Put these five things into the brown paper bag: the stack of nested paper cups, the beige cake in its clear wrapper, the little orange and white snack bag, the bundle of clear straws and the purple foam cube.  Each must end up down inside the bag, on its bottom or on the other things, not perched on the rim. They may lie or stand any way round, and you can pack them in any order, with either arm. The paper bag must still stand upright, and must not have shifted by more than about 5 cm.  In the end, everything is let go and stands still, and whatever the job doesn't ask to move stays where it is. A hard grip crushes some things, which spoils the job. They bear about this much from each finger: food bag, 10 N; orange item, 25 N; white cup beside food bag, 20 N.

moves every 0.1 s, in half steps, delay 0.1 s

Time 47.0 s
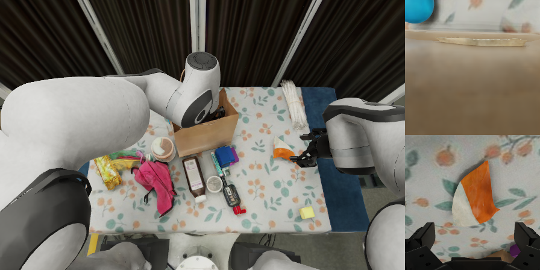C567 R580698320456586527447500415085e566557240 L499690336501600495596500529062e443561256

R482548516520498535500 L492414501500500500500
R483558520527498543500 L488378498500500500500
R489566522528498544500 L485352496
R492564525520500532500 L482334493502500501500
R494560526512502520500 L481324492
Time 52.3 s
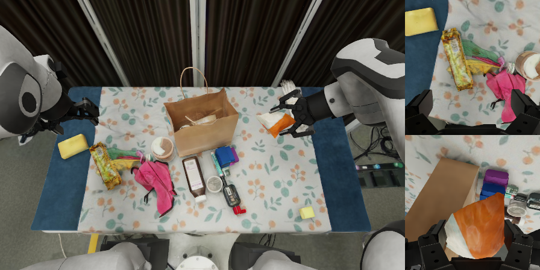C567 R551659329432573494541531414059e561555233 L414644316500600500596500529085e435558200

R436396489530420476500
R434406489532420474500
R431414490530420473500
R428424493531422471500
R427432494533424470500
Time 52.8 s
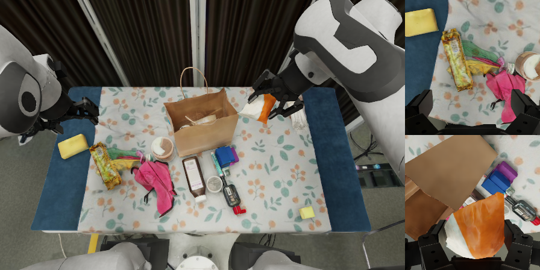C567 R534643331450585482581538455059e556554228 L414644317500600500596500529085e435558200

R424442497534424468500
R422450500538426466500
R417462507541430466500
R412470513544432466500
R410482514537446471500
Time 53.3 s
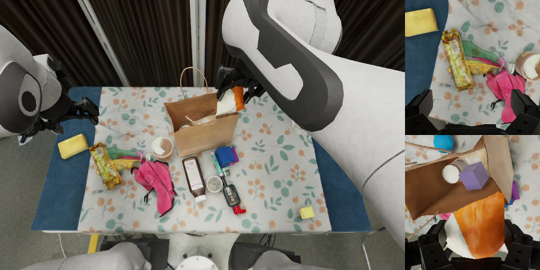C567 R513635333475596487596527508059e552554226 L414644317500600500596500529085e435558200

R411490517530460476500
R438496516518476484500
R463500519510488488500
R495500519505498491500
R512500520504502493500
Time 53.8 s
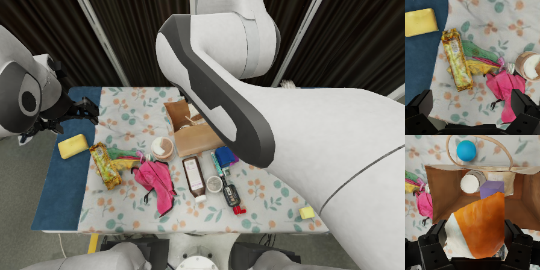C567 R496634334483598495594517530059e549554226 L414644317500600500596500529085e435558200

R520496517502504491500
R521494512502504491500
R521494509502506491500
R521494507502506494500
R517494504501506496500
